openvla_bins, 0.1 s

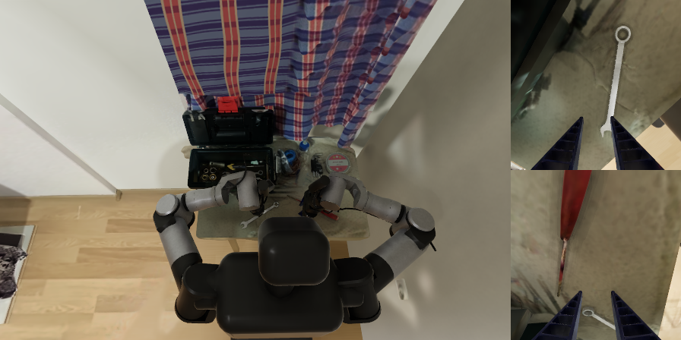R 195 169 1173, -18 37 91, -18 90 -40, 37. L -9 157 1148, 10 30 95, 63 71 -29, 35. Camera 1185, -1 -43 -90

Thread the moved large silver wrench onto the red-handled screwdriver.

140 127 129 127 131 138 103 135 135 134 120 128 137 84
